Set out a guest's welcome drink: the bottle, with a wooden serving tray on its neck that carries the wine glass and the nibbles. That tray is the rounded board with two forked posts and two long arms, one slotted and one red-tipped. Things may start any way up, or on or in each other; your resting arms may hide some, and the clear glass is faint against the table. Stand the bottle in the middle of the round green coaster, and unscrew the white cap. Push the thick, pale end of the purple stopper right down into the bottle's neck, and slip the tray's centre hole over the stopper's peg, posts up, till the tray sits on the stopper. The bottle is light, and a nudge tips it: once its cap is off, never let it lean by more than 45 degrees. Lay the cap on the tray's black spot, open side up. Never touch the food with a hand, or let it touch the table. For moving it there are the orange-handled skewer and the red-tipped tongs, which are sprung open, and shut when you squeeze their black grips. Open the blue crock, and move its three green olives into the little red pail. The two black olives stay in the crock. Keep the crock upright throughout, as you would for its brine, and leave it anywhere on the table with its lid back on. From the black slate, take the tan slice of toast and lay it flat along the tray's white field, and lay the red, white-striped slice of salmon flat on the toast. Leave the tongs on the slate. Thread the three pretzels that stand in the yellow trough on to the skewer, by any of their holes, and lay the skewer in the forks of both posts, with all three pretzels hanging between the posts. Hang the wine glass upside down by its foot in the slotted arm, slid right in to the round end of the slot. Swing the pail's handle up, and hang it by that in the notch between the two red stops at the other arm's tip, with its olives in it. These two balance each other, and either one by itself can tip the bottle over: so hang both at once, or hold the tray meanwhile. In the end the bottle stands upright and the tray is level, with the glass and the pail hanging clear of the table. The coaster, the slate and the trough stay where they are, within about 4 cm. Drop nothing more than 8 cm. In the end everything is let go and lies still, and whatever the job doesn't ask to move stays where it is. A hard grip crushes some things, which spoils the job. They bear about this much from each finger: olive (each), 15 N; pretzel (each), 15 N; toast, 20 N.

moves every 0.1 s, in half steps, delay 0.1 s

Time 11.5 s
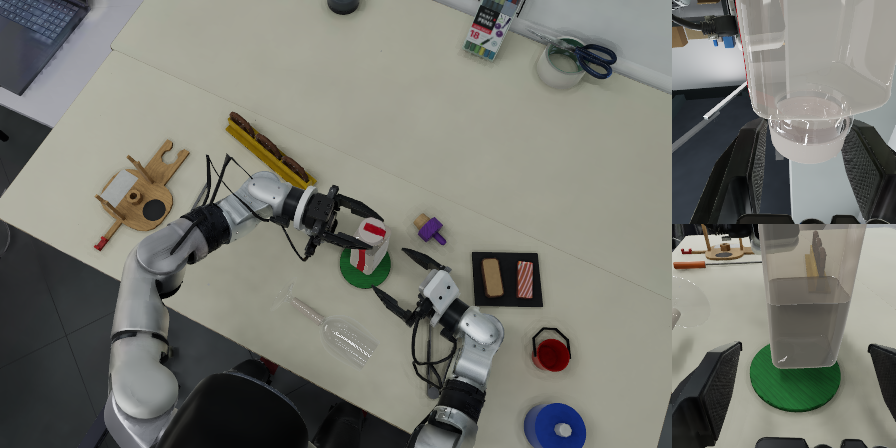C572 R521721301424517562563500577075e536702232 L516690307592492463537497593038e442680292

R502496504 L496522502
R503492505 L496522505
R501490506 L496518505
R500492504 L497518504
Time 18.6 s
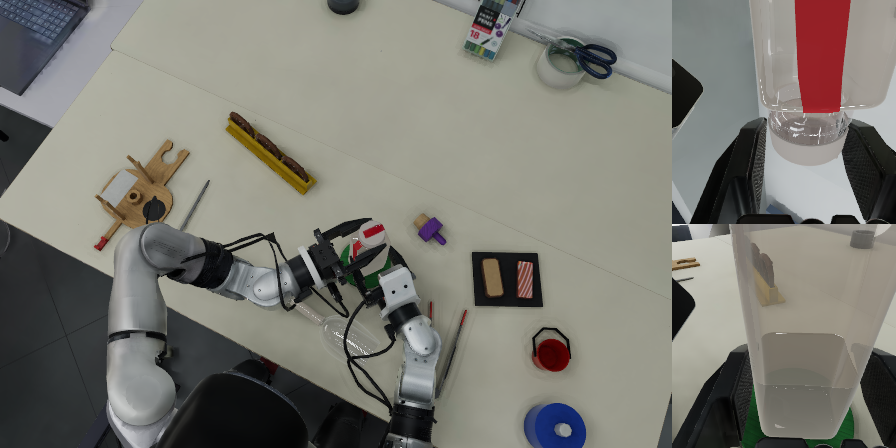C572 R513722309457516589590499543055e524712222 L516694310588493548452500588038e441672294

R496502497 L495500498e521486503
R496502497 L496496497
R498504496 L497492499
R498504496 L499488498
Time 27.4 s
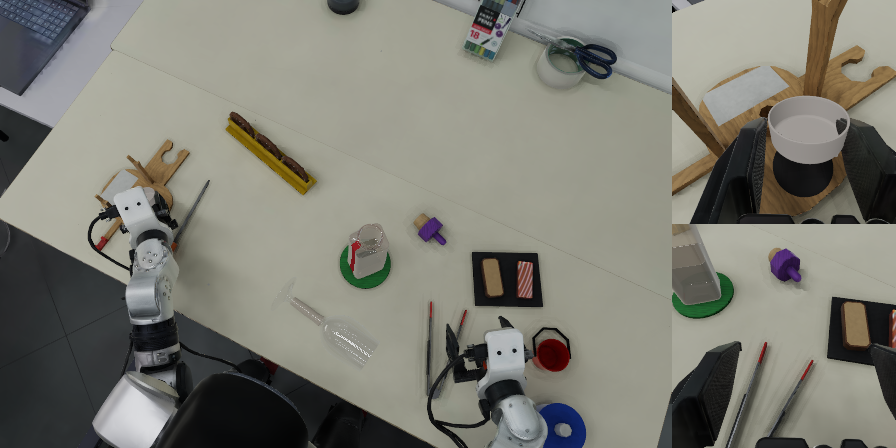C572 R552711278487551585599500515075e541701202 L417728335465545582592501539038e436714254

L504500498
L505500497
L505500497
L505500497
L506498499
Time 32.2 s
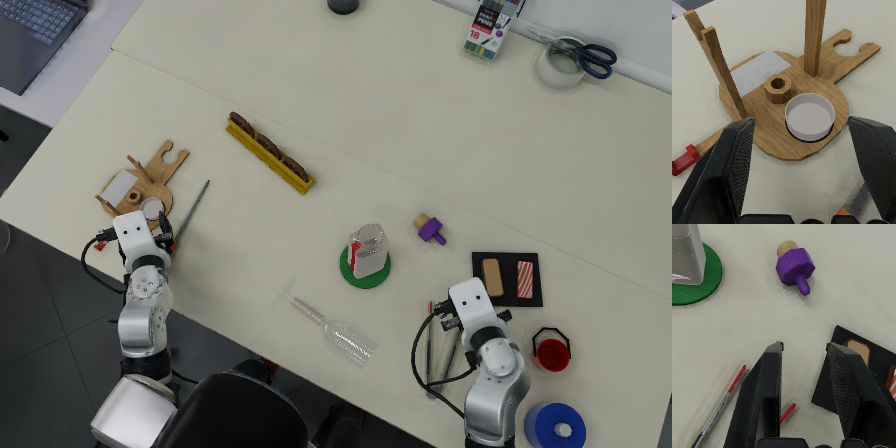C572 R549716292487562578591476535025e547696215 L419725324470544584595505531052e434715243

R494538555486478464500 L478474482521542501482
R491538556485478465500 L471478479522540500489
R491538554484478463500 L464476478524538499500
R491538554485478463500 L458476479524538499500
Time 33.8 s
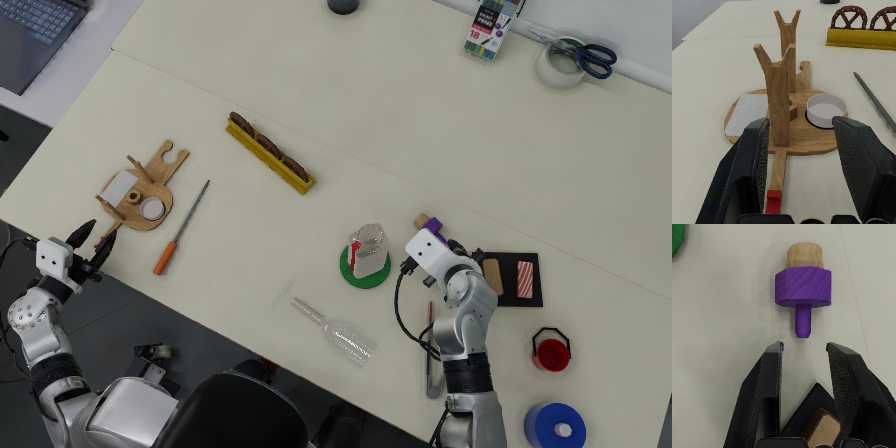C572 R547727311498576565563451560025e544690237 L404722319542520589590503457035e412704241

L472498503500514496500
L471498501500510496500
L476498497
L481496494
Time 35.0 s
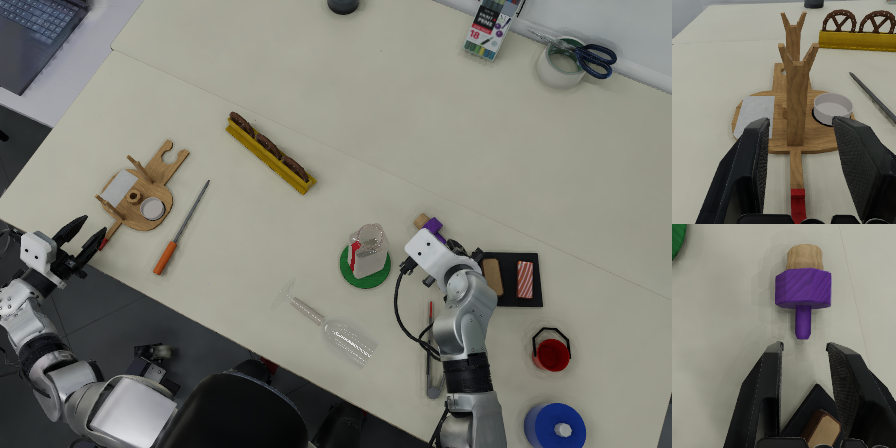C572 R547727312498576565562451561025e544690237 L400722320551518584585500448035e409700252

hold
hold
hold
hold
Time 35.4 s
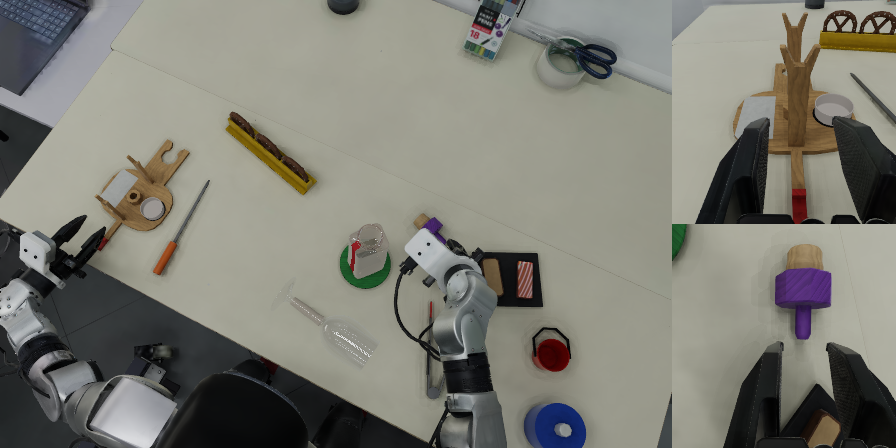C572 R547727312498576565562451561025e544690237 L400721320551518584585500448035e409700252

R500514513
R500528527
R503538532
R507540528
R506534521
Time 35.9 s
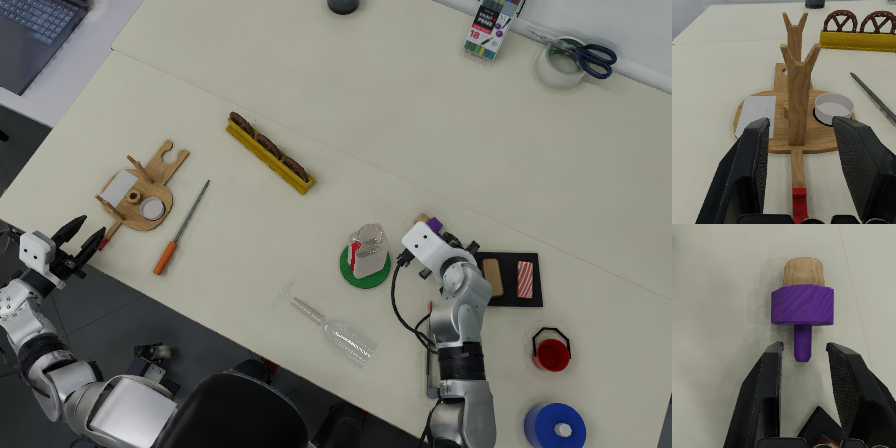C572 R546730316497576565563451560025e541690240 L400721320551518584585500448035e409700252

R505528515
R505518506
R504510500
R502502499
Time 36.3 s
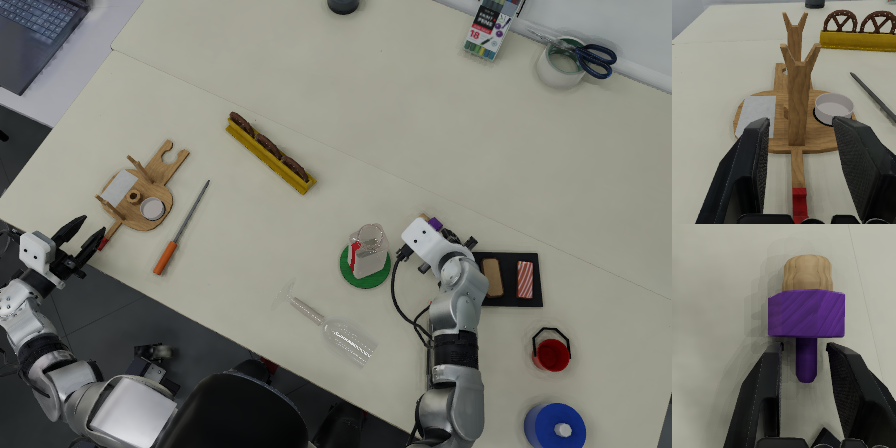C572 R546735319497576565564451560025e538690244 L400721320551518584585500448035e409700252

hold
R500500500499498498475
R500502500499498498475
R500500500499500498487
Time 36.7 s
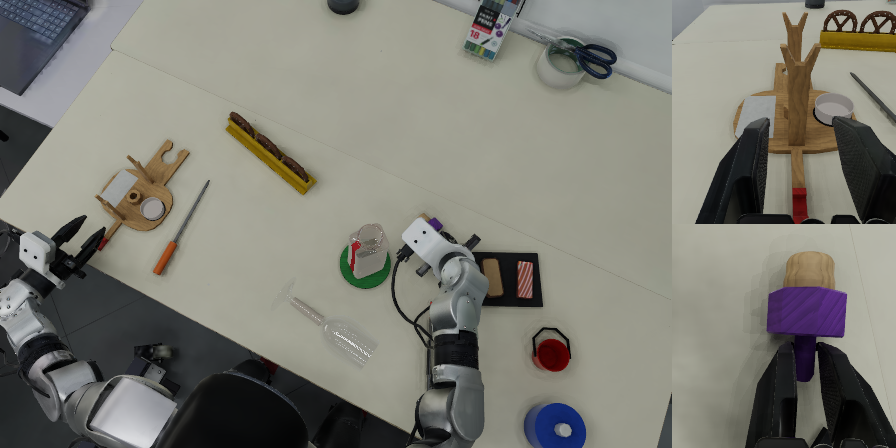C572 R546735319497576565563451560012e538690245 L400721320551518584585500448035e409700252

R502500499499500498488
R502500499500500500489
R502500499500500500489
R502484499
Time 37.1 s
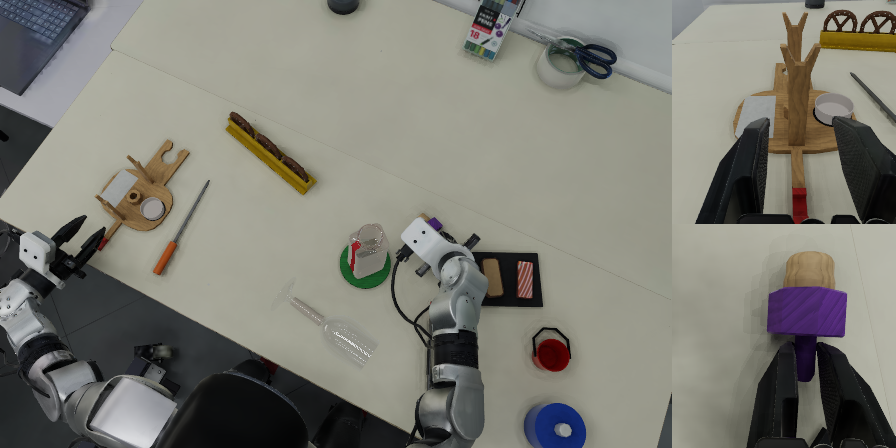C572 R546735319498576565563451560012e538690245 L400721320551518584585500448035e409700252

R502466499
R500452500
R496446502
R498462501
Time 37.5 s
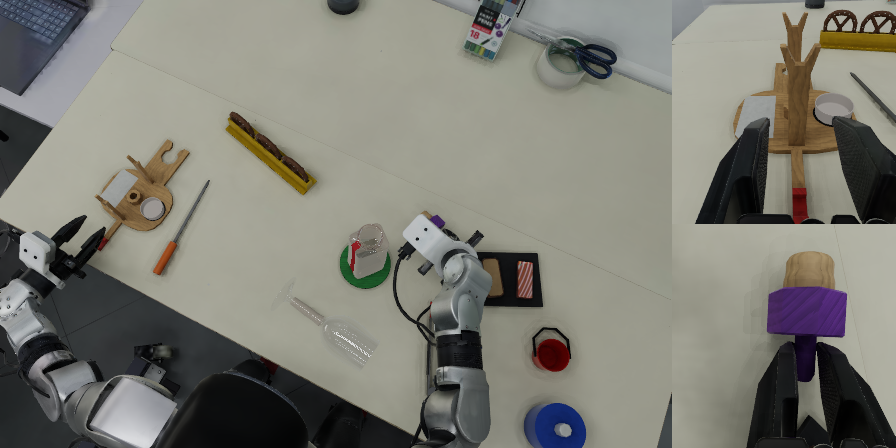C572 R547730318498577564562450561012e540688244 L400721320551518584585500448035e409700252

R499480503
R499492503
R501494502
R500496500
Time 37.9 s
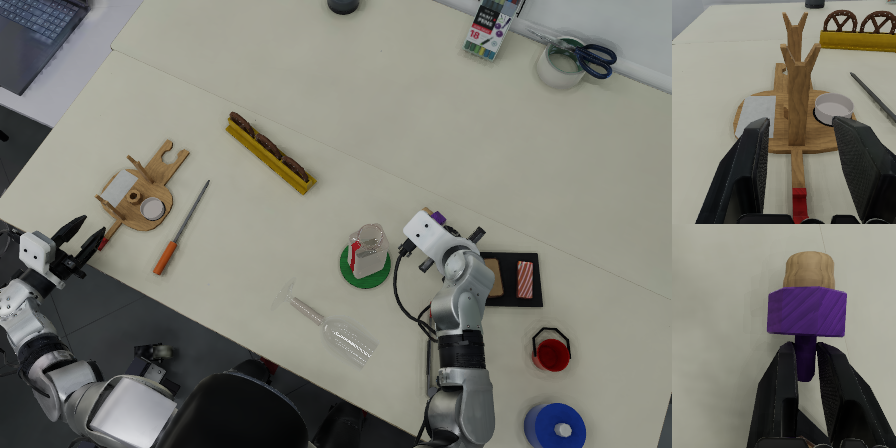C572 R546727319498577564562450561012e541687244 L400721320551518584585500448035e409700252

R501496502
hold
hold
hold
hold
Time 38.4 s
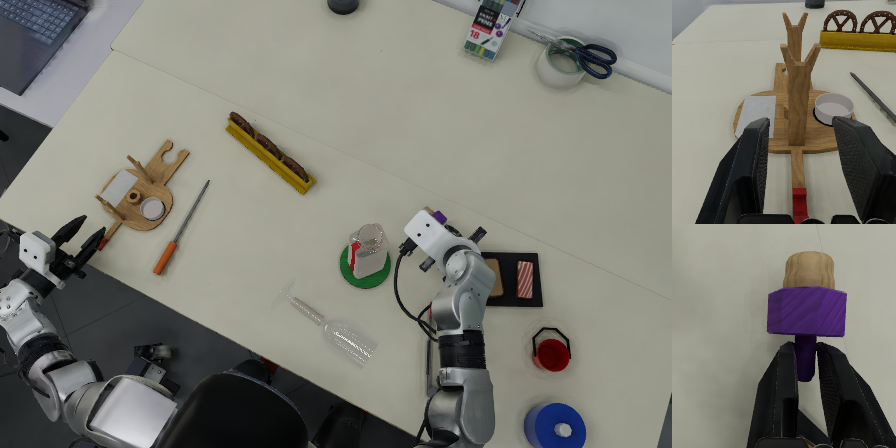C572 R547727319498576565562450560012e541687244 L400721320551518584585500448035e409700252

R492472506503492492490
R485444510504484482490
R475418513506474472490
R472414512505470466490
R471418508505468466490
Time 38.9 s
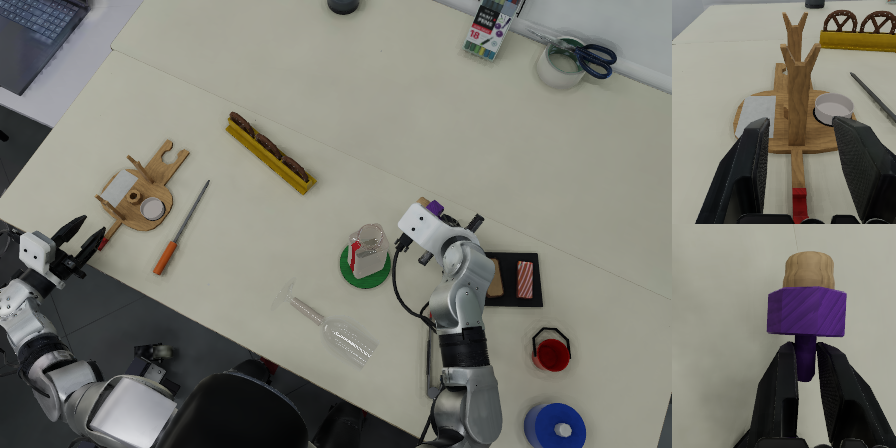C572 R545718321498574567554445563012e542684244 L400721320551518584585500448035e409700252

R471426506505468466490
R472434503504468464490
R472436503504466464490
R473444500504466464490
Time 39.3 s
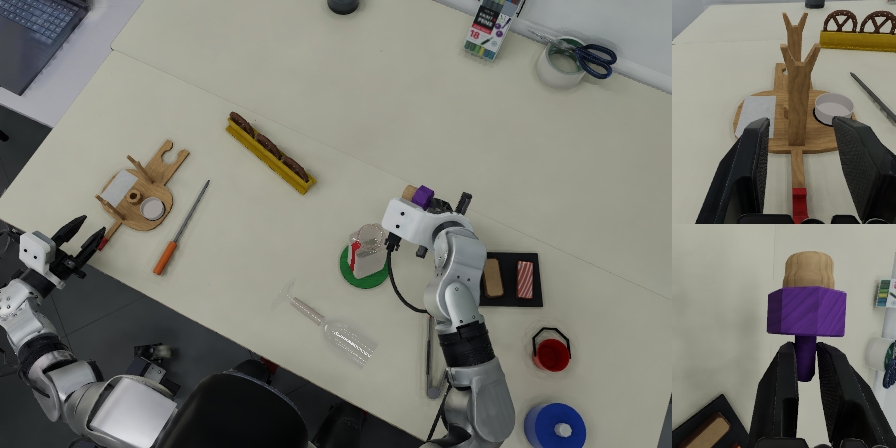C572 R539702323499572570526433570012e544677246 L400721320551518584585500448035e409700252

R474448497505466466490
R475454495507468465490
R475456495507468465490
R477460494506468463490
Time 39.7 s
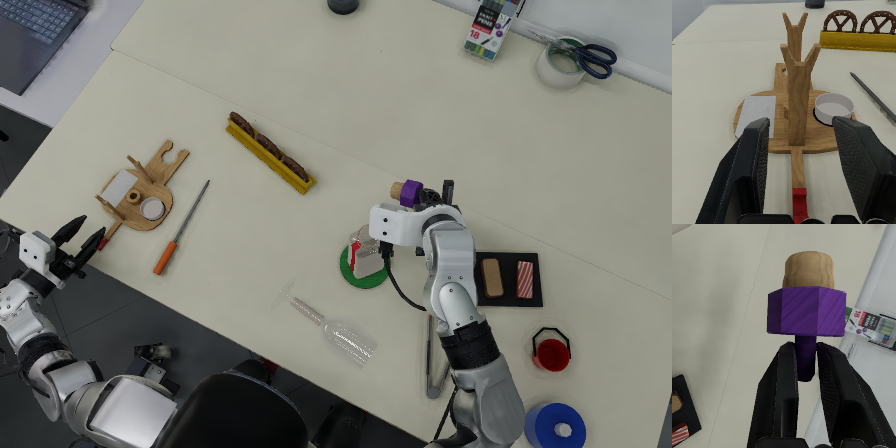C572 R534692322499569572497428569012e545671246 L400721320551518584585500448035e409700252

R477462494506468463490
R480468492506470463490
R479472490506470463490
R481476489506470463490
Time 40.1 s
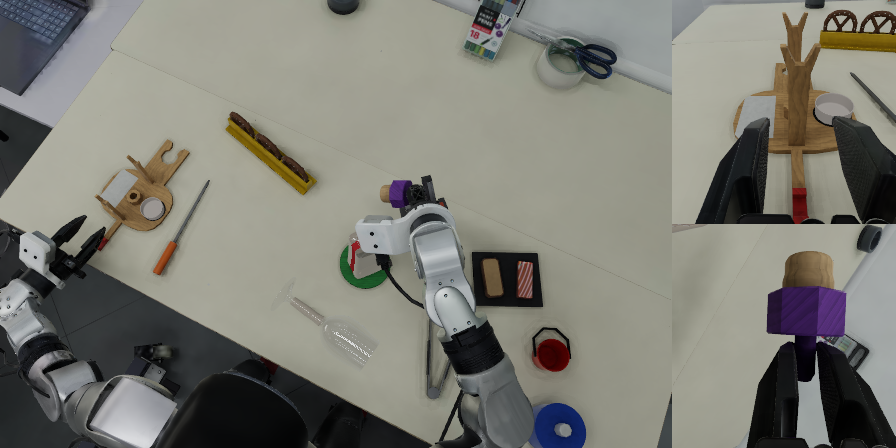C572 R530685321498567574469429563012e546667245 L400721320551518584585500448035e409700252

R481478489506470463490
R481480489506472463490
R483482488508474462490
R485486488507474461490
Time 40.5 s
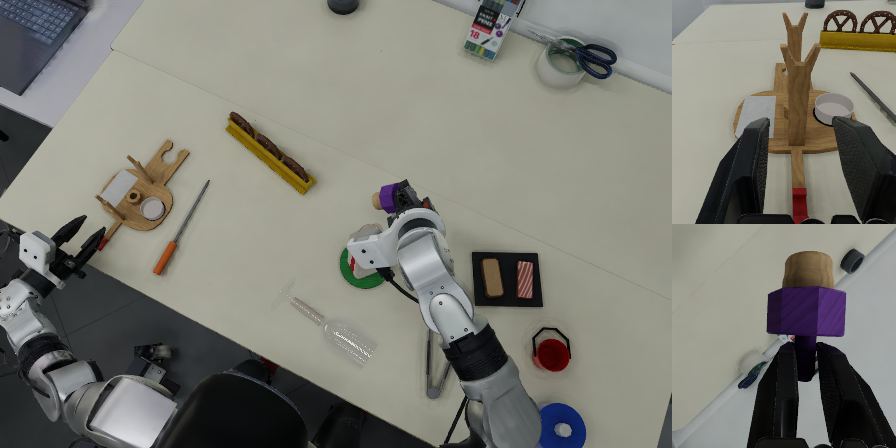C572 R525681319498564577443436552012e547663244 L400721320551518584585500448035e409700252

R485490488507476461490
R483492488509476460490
R485494488509476460490
R486496487509478460490
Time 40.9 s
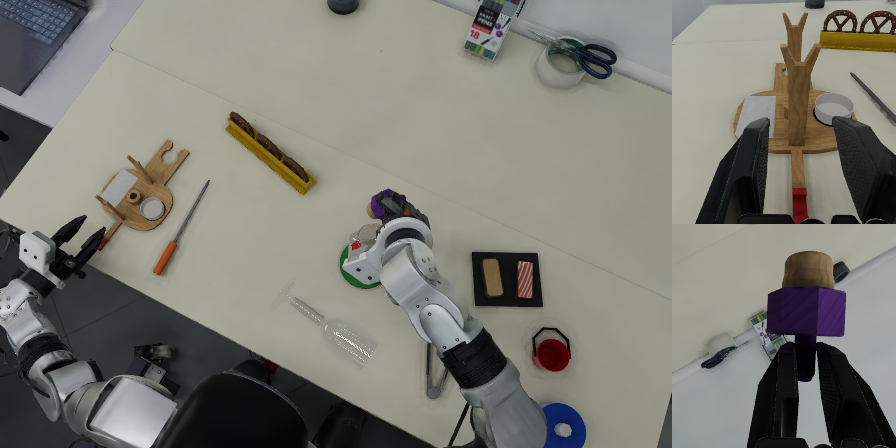C572 R522679317500561579423450539012e548661243 L400721320551518584585500448035e409700252

R485498488509478460490
R485500488510480459490
R486502487510482457490
R488506486509484460490
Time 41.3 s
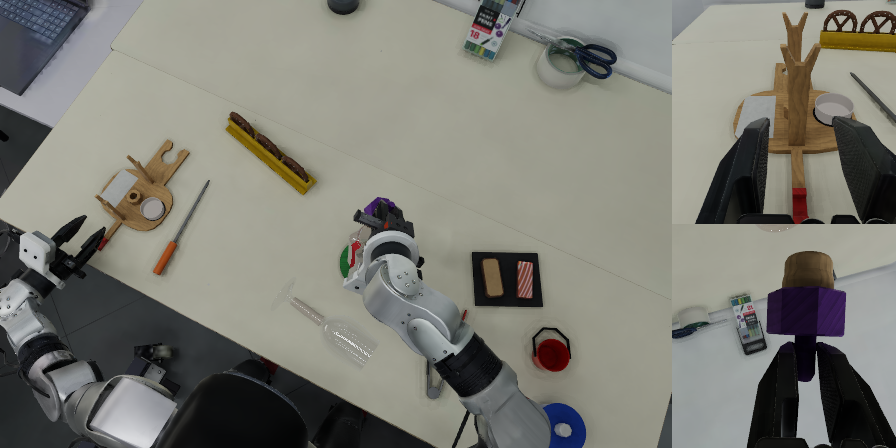C572 R518678314502557582410466526012e548659242 L400721320551518584585500448035e409700252

R492506488508488462490
R494506492507492470490
R495506494507494474490
R493508495506494477490
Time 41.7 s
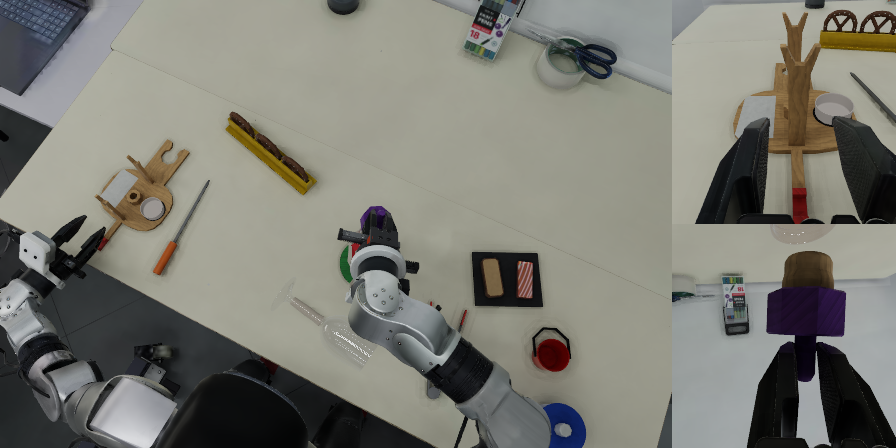C572 R515679312507552585402488515012e548659242 L400721320551518584585500448035e409700252

R492508493506494477490
R493508495504494478490
R496504497503498485490
R501502502501500493490
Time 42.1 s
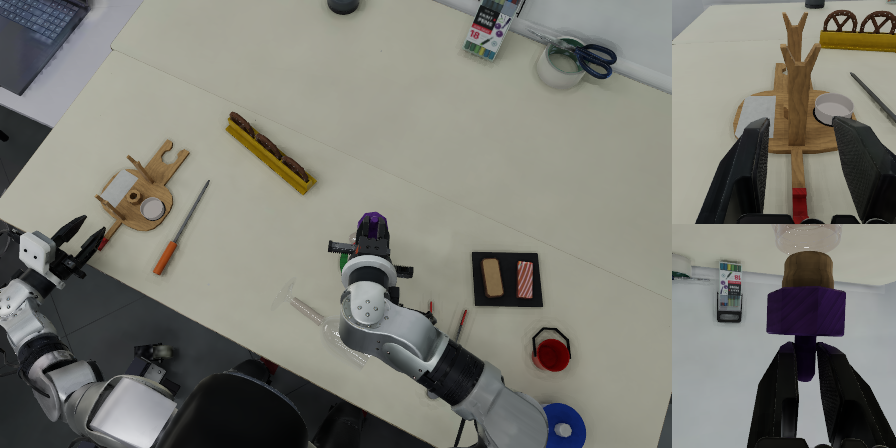C572 R513681310509549587401500511012e547659243 L400721320551518584585500448035e409700252

R502500504
R502500504
R504500503
R504500503
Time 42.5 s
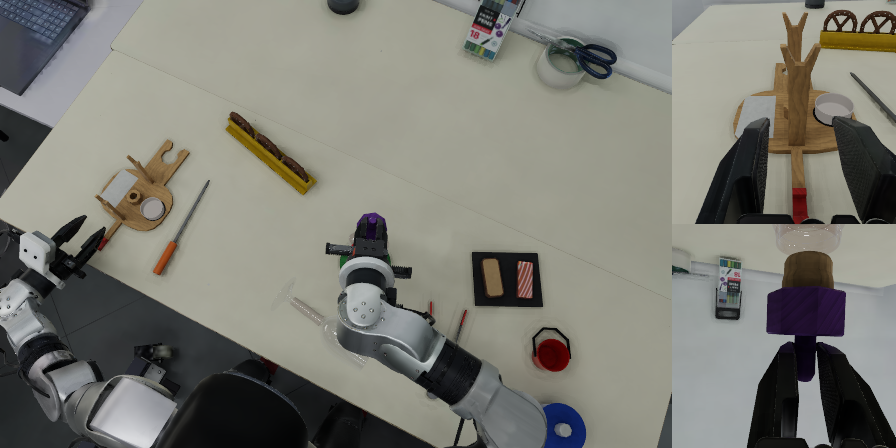C572 R513681310510548587401502510012e547659243 L400721320551518584585500448035e409700252

R504500503
R504500503
hold
hold
hold
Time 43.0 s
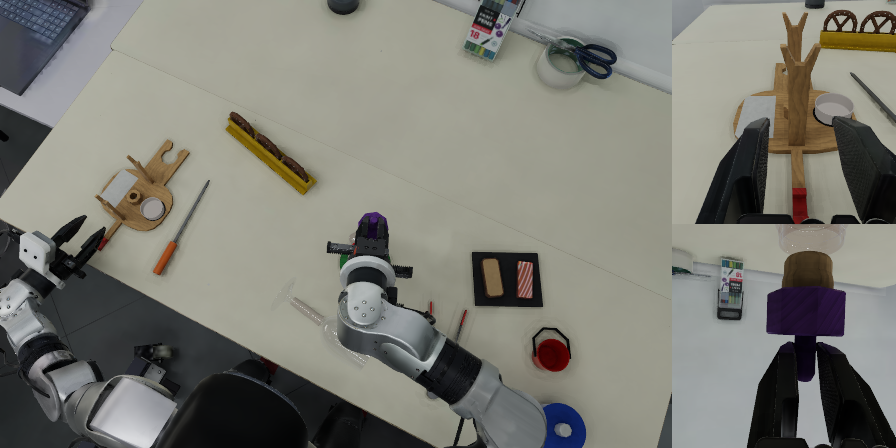C572 R513681310511549587401502511012e547659243 L400721320551518584585500448035e409700252

hold
R499504503
R498508505
R499510503
R501512502
R500514500
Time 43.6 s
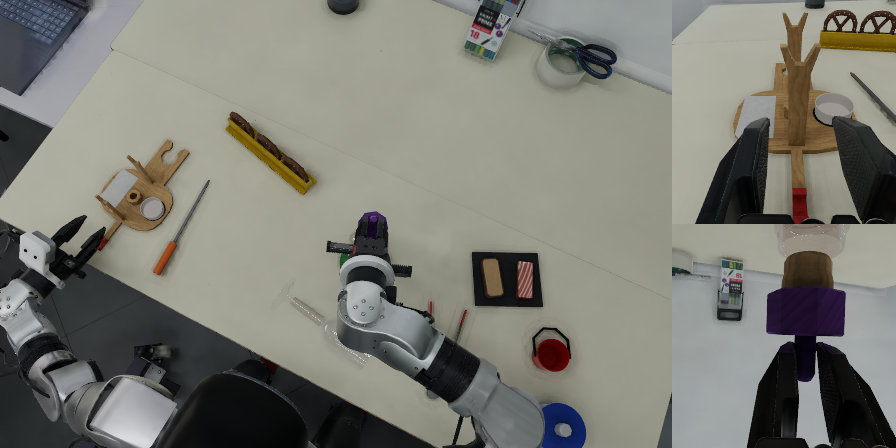C572 R514682311511548587401502511012e547660244 L400721320551518584585500448035e409700252

R500516500
R497516499
R497516499
R496514497
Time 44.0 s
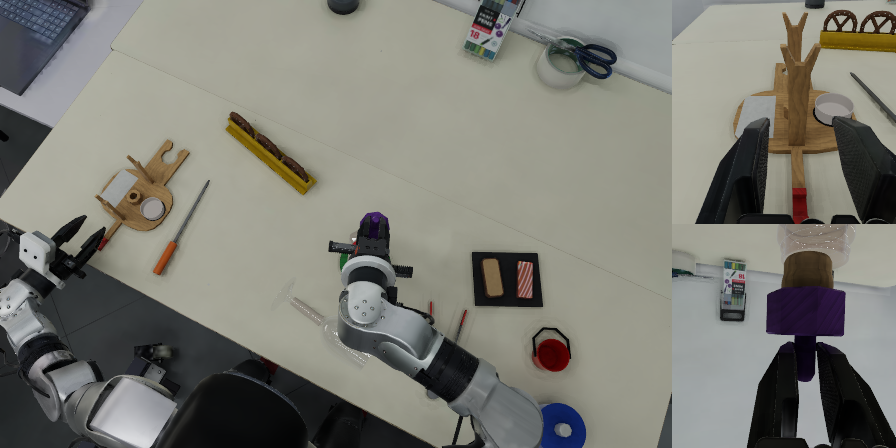C572 R514683311512547587401502512012e547661244 L400721320551518584585500448035e409700252

R496514497
R495514496
R497514495
R497514495
R497514495
R498514496
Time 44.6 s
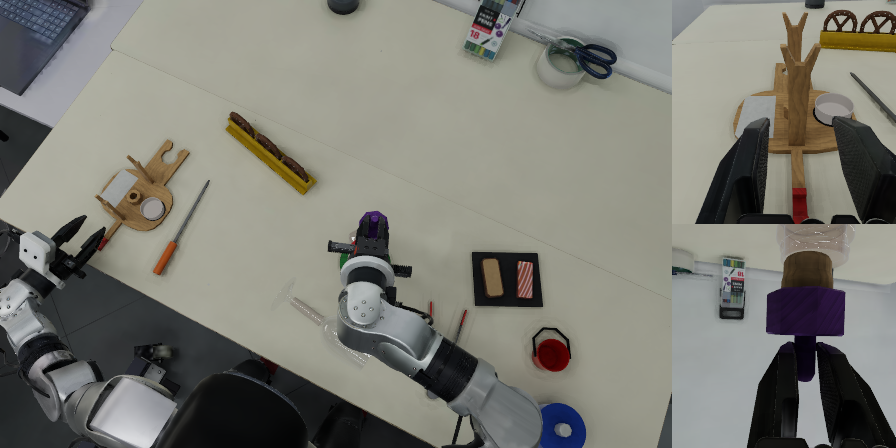C572 R514683311512546588401502512012e547661244 L400721320551518584585500448035e409700252

R500514496
R500512496
R500510496
R501510497
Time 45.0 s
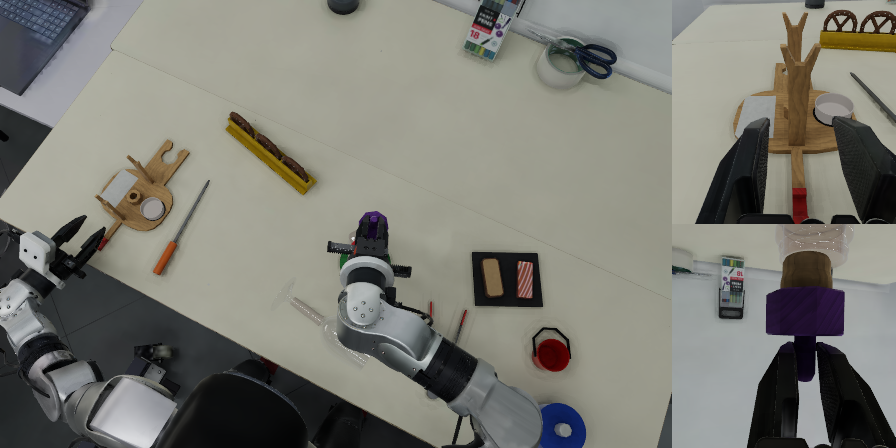C572 R514683311511546588401502512012e547662244 L400721320551518584585500448035e409700252

R501510497
R501510497
R501510497
R501510497
R501510497
R501510497
R501510497
R501514497
R501520497
R501522497
R500526496
R497528495
R497532495493498499490
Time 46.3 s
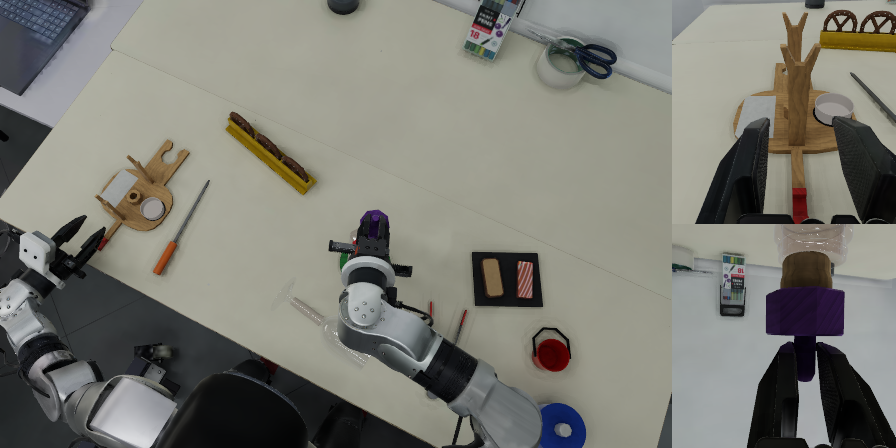C572 R514686311511547588401502512012e547662244 L400721320551518584585500448035e409700252

hold
hold
hold
hold
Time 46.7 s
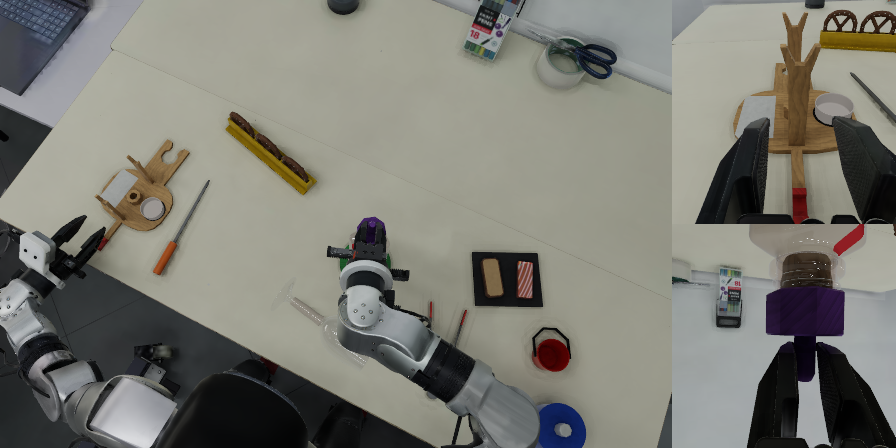C572 R513688311510548587401502511012e547664244 L400721320551518584585500448035e409700252

R500502500500500500521 L511502517
R500502500500500500521 L522504534501502497500
R496484479500500500516 L527510545
R493462461 L524514542
R497454441502502504500 L518516531
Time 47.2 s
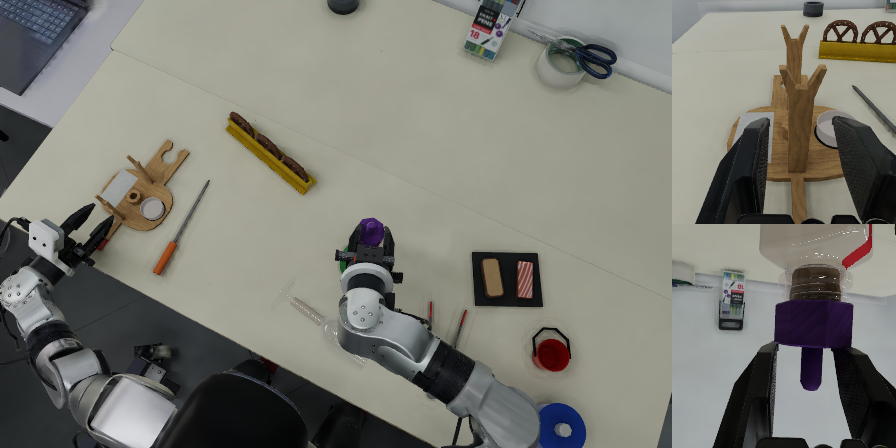C572 R514689309511549586401503511031e548664243 L403721326552515584585500447035e411700256

R502452438503506505500 L514514522
R523476439499516507500 L508510512
R540496442498522510500 L505506504
R549510450496524511500 L503504501
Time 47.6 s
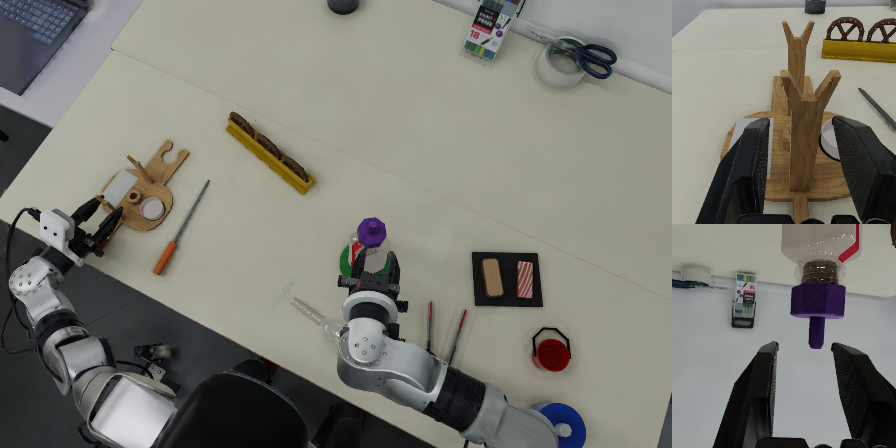C572 R517685298516551584401503517031e551662237 L405723330552516584585499447035e412700260

R550512452496524511509 L503502501
R552512451496526511509 L503502501
R554514452496528509505e514488444 L503502501
R552514451496526509500e510484441 L503502501498500501466
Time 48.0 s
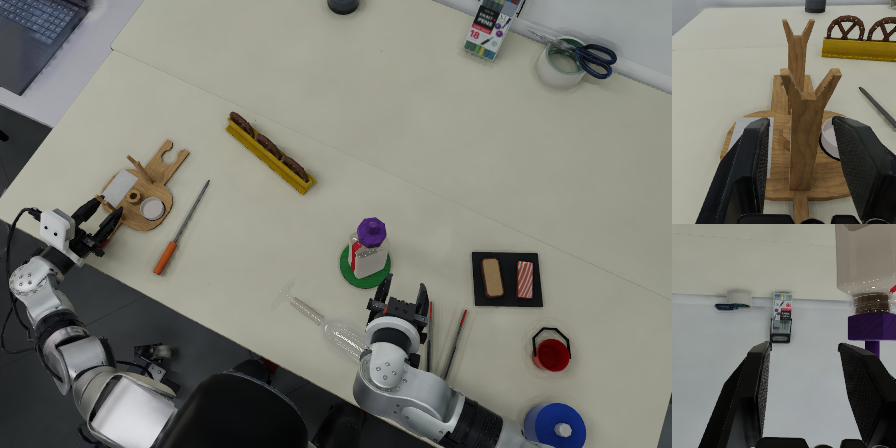C572 R526689289526556579405499532039e554663228 L405723330552517584585499447035e412700260

R555522450494526510500 L503500501500500500466
R552526449492526511500 L503500501500500500480
R552524451492526511500 L502500499500492500487
R552522451495526512500 L503500501499484498487
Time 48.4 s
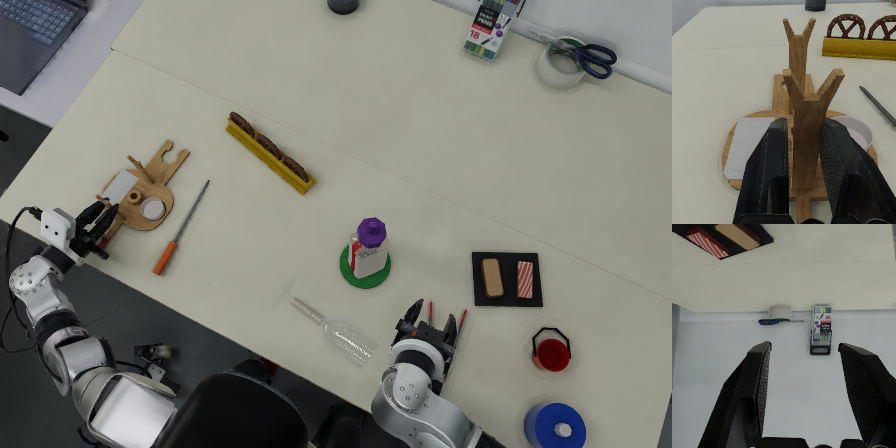C572 R536692281536560572411498546039e556661218 L405723330552517584585500447015e412700260

R555524450494526510500 L504496503499480498487
R553524450494526510500 L500498504498474496490
R553524450492526511500 L500496504499472498490
R553524450492526511500 L497492504501472497490
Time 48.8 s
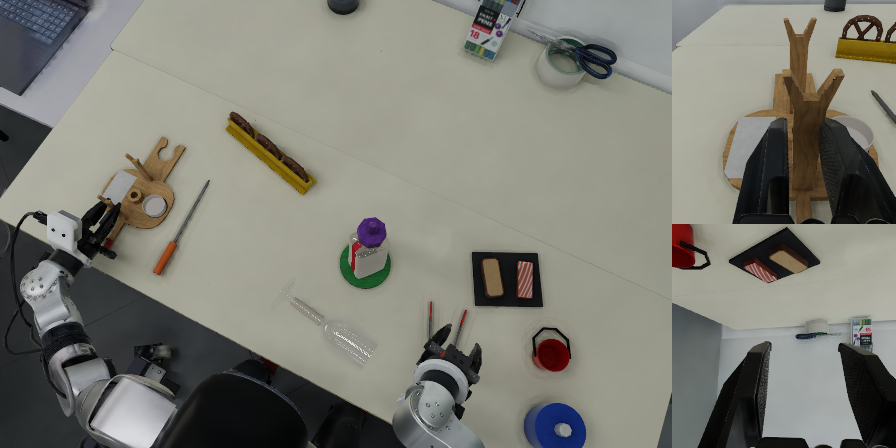C572 R546696272543565563419497559039e554657207 L406723330543517589590500456015e413704253

R554526448494528510500 L497494504500472500490
R559528448494528510500 L496494502500472500490
R559526448494530510500 L496494502500472500490
R560526447494530510500 L496494502500472500490
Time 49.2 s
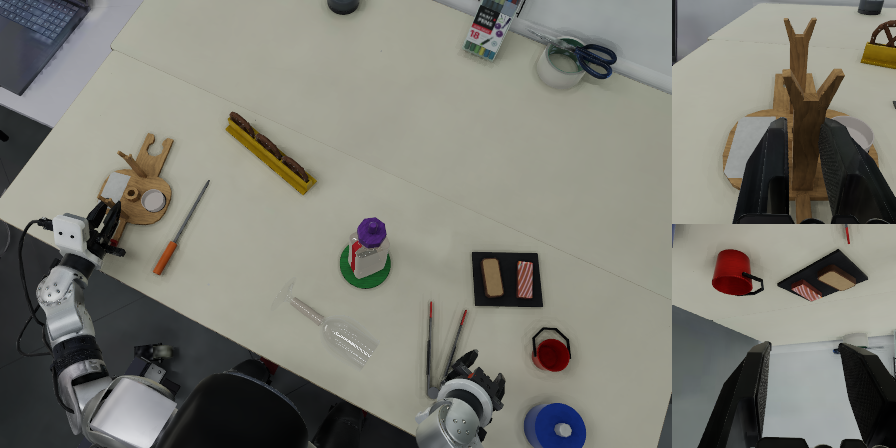C572 R556701262549571551431496572039e550652198 L406723331526518595597499474015e416707246

R560528445492530511500 L496494502501470502490
R561526444493530508500 L496496502501472502490
R561528444491530509500 L496496502501472502490
R562528441491530509500 L496496502501472502490
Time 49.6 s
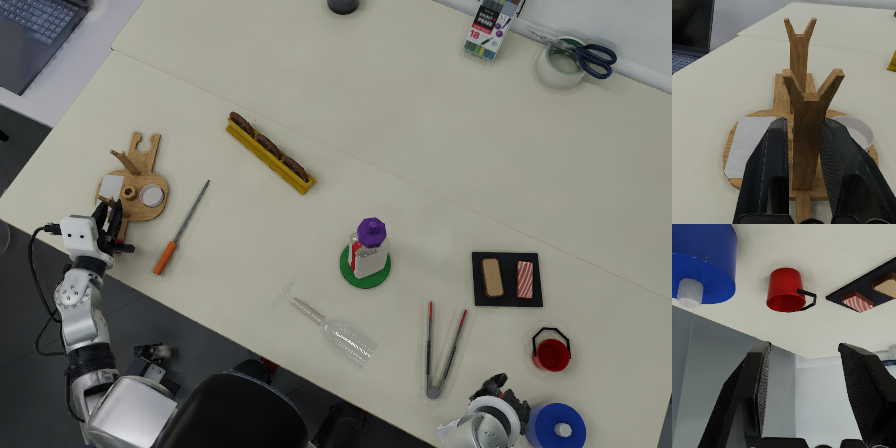C572 R566706253553575539444497583039e547649194 L406723331509518598600499491015e420709243

R562526441491530509500 L496496502501472502490
R557524444493528508500 L496496502501474502490
R550520452494526505500 L498496501501478502490
R544516458494522505500 L500496500500482500490
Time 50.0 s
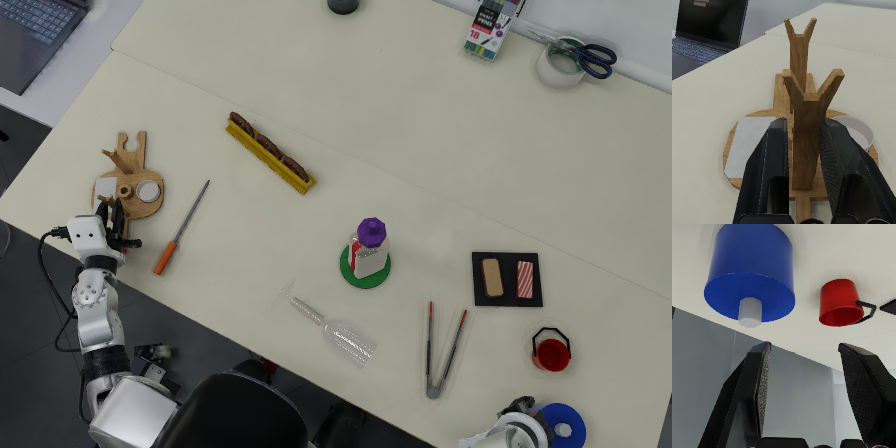C572 R575710245554580527457499590039e546648193 L405723332493518598600499507015e423711242

R538512465496520505500 L500496500501484502490
R530512471497516504500 L500496500501488502490
R523510475497514504500 L499496498501490502490
R516506483498510501500 L499496498501494502490
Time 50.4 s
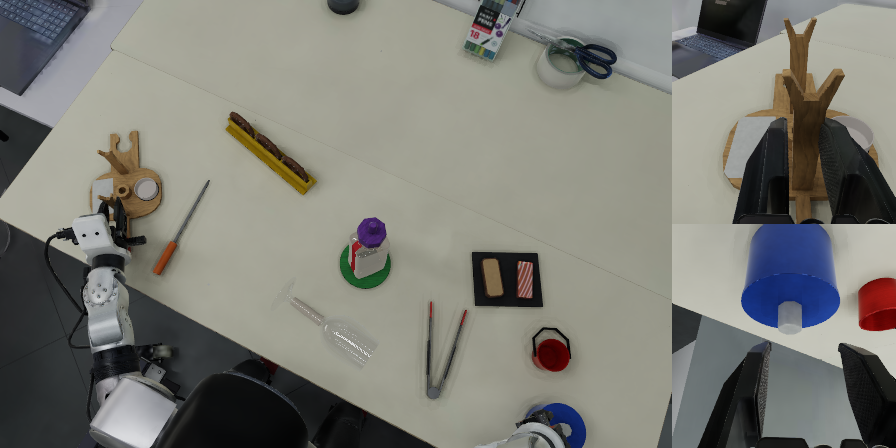C572 R581713240554582520465501594039e546648193 L405723332485518597599499516015e426712243

R508502489 L500496500502482499490
R505500493 L501496502502470499490
R506498495 L501496502500460500490
R504498495 L497496499499458503490
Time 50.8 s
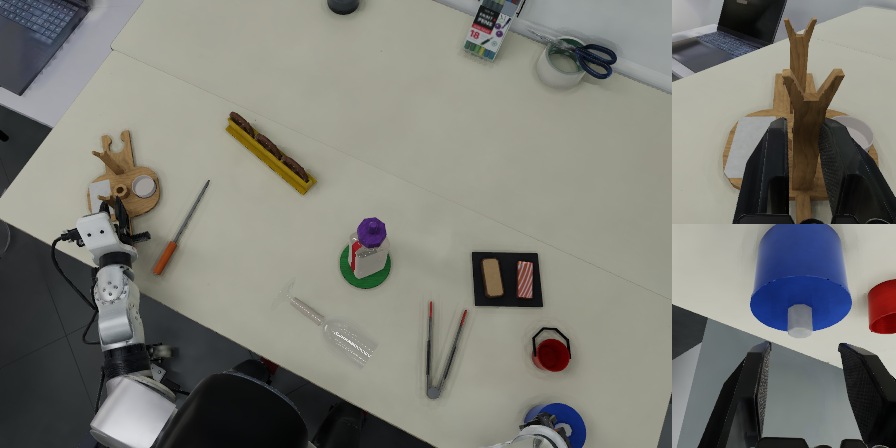C572 R582713239554582518467501594039e546649193 L405722332473518595596498528015e430713244

R504498495 L497496499499458503490
R504498495 L499496498499460503490
R504500495 L502496499499460503490
R503500496 L502496499500460504490
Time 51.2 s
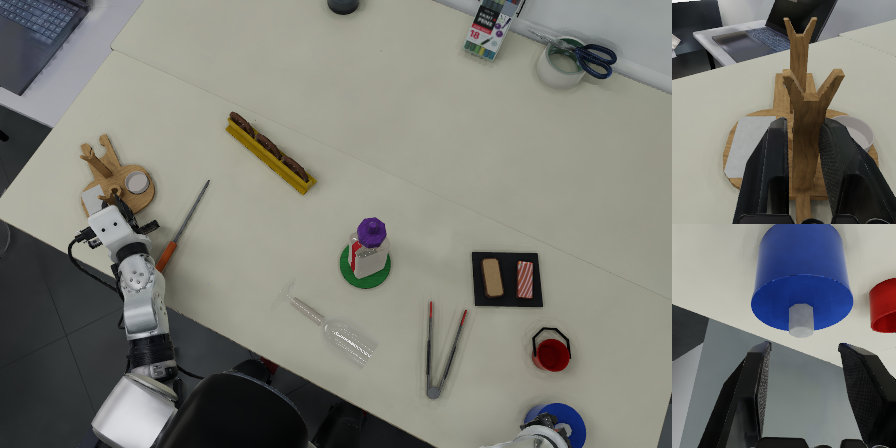C572 R582713238554582518468501595039e546649193 L404722332450519585586498551015e437715248

L502498499502460504490
L504498500501460502490
L504496500501460502490
L504496500499458503490
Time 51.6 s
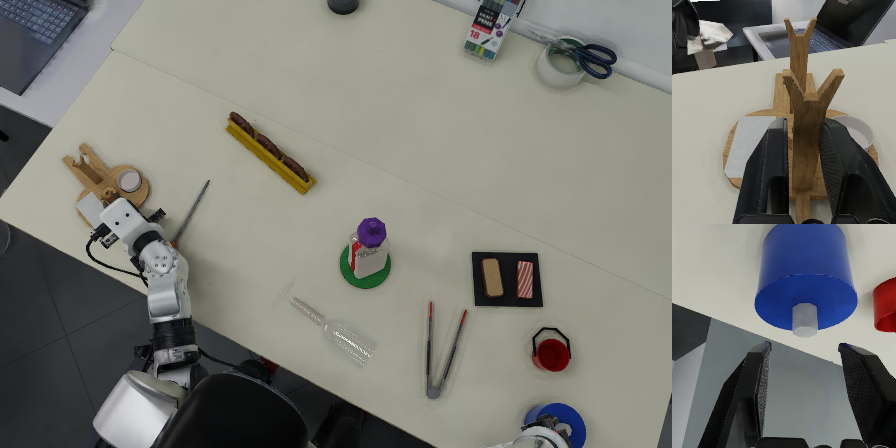C572 R582713238555582517468501595039e546648193 L404722332433518572573499569015e443715253

L504500498499458503490
L506502499499460503490
L504502500502460504490
L504502500499460503490
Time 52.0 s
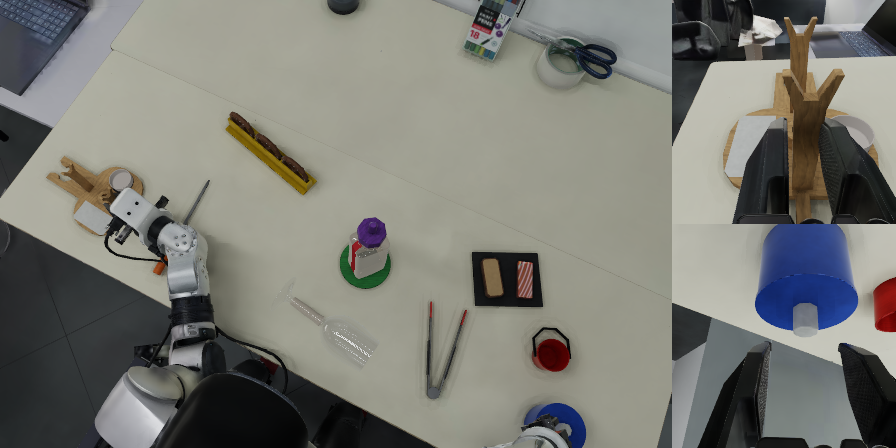C572 R582713238555582517469501595039e546648193 L403723332415519549550499587015e448712262

L507502501499476503490
L512502501499490503490
L513500503
L513500503
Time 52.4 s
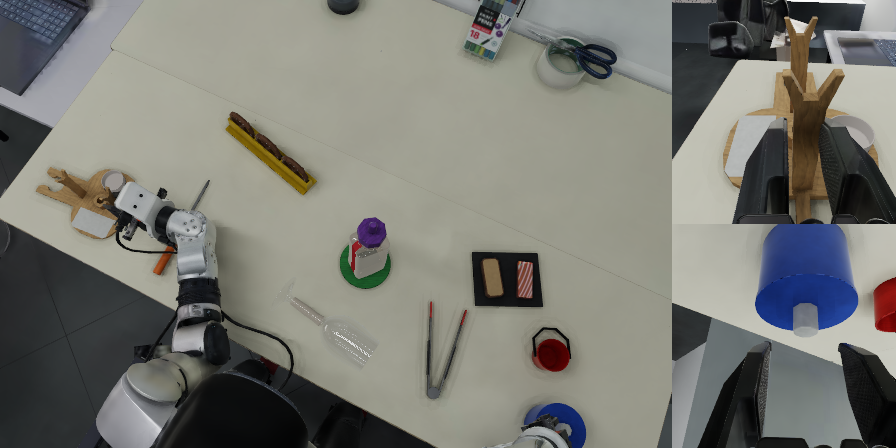C572 R582713238555582517469501595039e546648193 L402723332408517536536498593015e450710268

L513500504498504501521
L513500504498504501521
L512498505498504501516
L505492506
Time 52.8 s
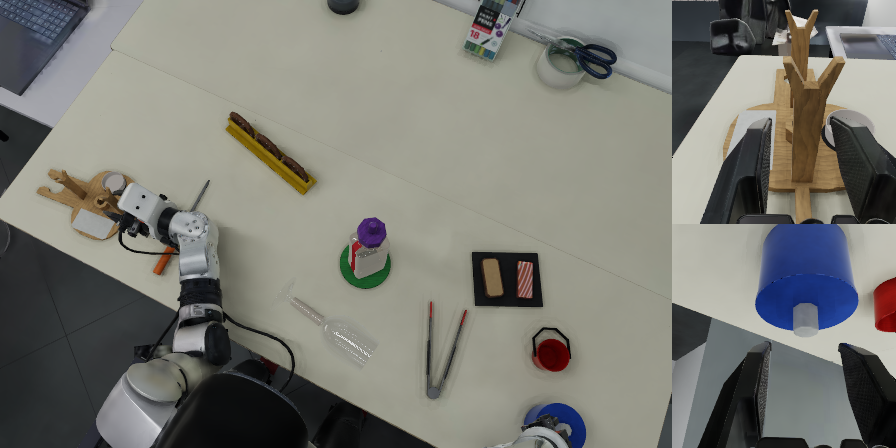C572 R582713238555582517469501595039e546648193 L403724332408518536536500593033e450710268

L505492504
L502494504
L502496504
L502498504502512499500
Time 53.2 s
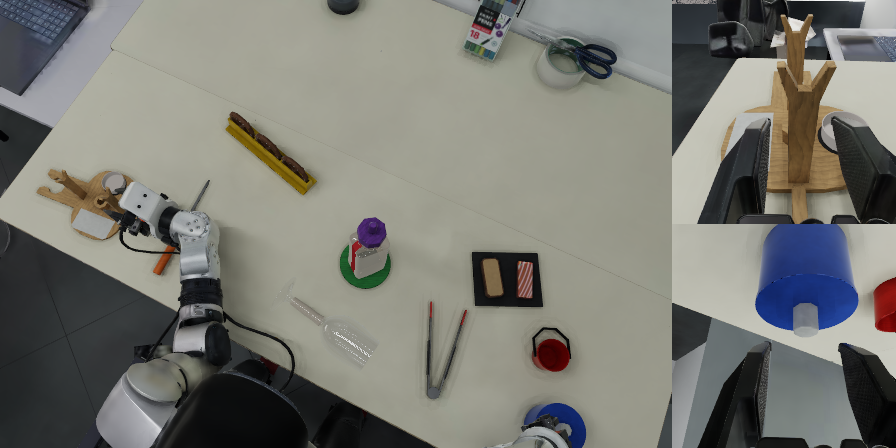C572 R582713238555582517469501595039e546648193 L404723332409517536537500593034e450710267

L502498504502522499500
L502498504502534499500
L505500504501540497500
L507502505501544497500
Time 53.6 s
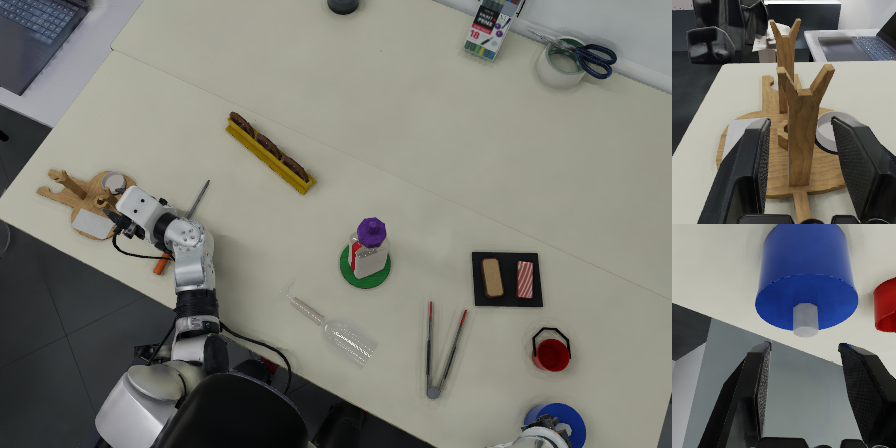C572 R582713238555582517469501595039e546648193 L404723332413516546547501589034e449712263

L508500507501544497500
L507500505501544497500
L506500504500546496500
L504500503500546496500
